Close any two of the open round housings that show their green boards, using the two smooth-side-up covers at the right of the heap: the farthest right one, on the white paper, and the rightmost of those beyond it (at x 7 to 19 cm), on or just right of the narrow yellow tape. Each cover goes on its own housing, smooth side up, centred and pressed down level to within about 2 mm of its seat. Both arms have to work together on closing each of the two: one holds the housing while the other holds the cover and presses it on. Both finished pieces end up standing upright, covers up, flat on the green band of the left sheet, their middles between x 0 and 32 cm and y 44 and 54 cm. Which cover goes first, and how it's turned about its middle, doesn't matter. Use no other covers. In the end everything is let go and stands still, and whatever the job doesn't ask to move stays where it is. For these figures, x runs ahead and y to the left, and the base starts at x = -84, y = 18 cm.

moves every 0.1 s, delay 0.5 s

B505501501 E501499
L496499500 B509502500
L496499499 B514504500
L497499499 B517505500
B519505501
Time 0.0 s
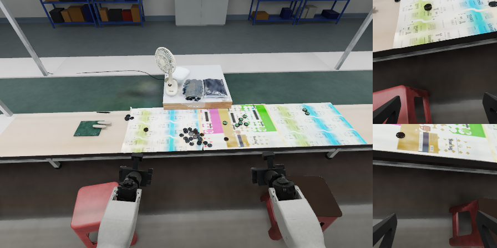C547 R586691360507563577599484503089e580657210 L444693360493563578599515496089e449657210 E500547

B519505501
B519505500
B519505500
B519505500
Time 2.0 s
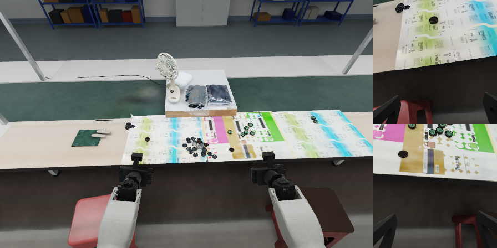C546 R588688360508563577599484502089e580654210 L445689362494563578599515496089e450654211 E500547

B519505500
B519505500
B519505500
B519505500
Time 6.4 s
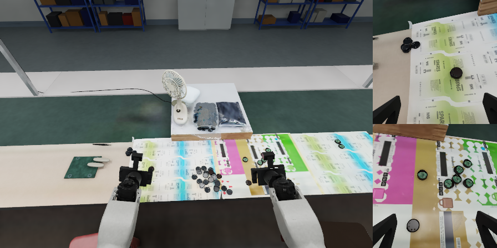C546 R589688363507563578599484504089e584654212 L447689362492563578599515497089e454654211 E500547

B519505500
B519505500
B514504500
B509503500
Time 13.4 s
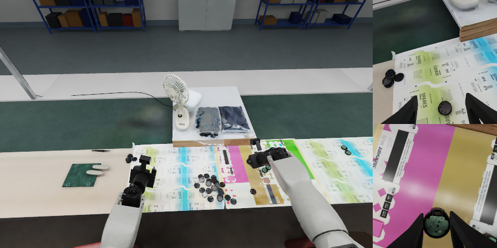C547 R584708381470585544592513538029e599643251 L459691360510546588597514481052e450655204 E500547

R465485496502489510490 L524502506510511499500
R467485497502490509490 L525503507510511499500
R467484497502490509490 L524504507510511500500
R466485497502490510490 L524503507510511500500
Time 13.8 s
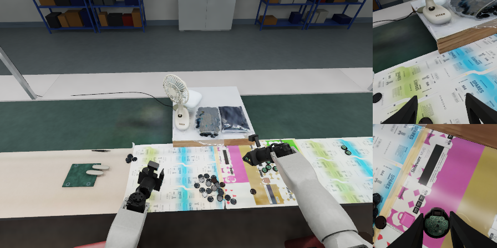C547 R572700379453579539583524550029e603642250 L470693361525533591593516468052e448655205 E500547

R465485496502490510490 L525502506510511499500
R464485496501490510490 L523502507510511499500
R463486495501489511490 L524503507510511499500
R464485497502491509490 L525502507510511499500
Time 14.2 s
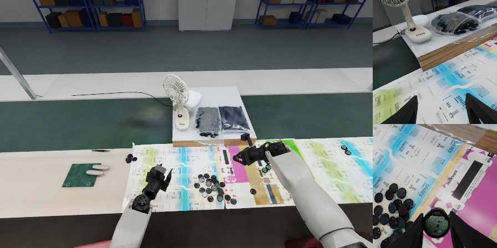C547 R560696377439572534572532561029e602642251 L479694363538521590589519458052e447655209 E500547

R465485498502493507490 L525502508511510499500
R463486496501496505490 L527502508511510499500
R462485495500498503490 L529502507510511499500
R461485494e489504498 L523500506508509499500
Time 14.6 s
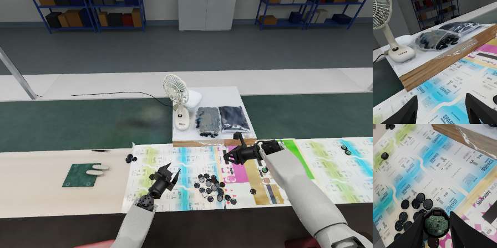C547 R544690374424561523555541573029e600641254 L490696364554506584581526447052e448654218 E500547

R461487493 L517499507506507499500
R463492493 L509499504503504500500
R464497493 L504499503
R477499495 L501499501
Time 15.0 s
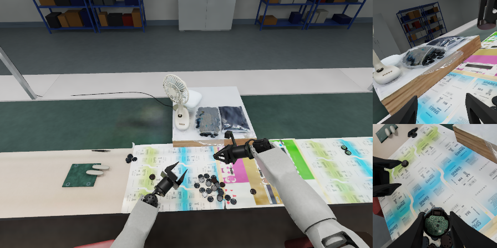C547 R532686373419556520548543576029e595642256 L500698366566493575572534440052e450653228 E500547

R482506494
R485510496
R485511497
R487510497
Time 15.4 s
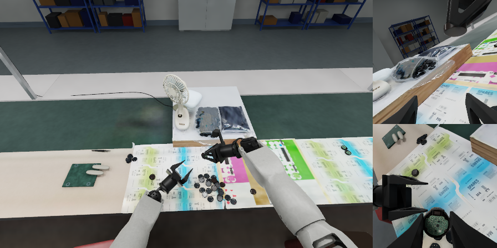C547 R518682371419555520548543576029e590643256 L504697368570489570569537438052e453652235 E500547

R491505497
R494504498
R495505500
R495507499
